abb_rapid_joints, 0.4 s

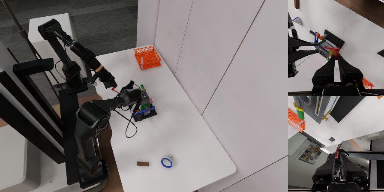R joints 30 101 -65 55 56 42, 241 13 184, -17 72 -68, -71 -56 -42, 15. L joints -51 72 -39 17 29 90, 218 91 183, 44 -34 -83, -34 79 -51, 10. Camera 134 -627 959, 22 58 -78, 93 -36 0
T_ROB_R: MoveAbsJ [30.0,100.8,-64.6,55.2,55.8,41.7], vmax, fine, tool0;
T_ROB_R: g_MoveTo 15.4;
T_ROB_L: MoveAbsJ [-51.2,71.7,-39.3,17.4,28.7,90.2], vmax, fine, tool0;
T_ROB_L: g_MoveTo 9.9;

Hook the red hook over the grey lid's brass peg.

T_ROB_R: MoveAbsJ [25.9,99.0,-63.4,47.0,53.6,36.6], vmax, fine, tool0;
T_ROB_R: g_MoveTo 15.8;
T_ROB_L: MoveAbsJ [-48.7,73.9,-39.9,7.1,28.8,85.9], vmax, fine, tool0;
T_ROB_L: g_MoveTo 0.0;
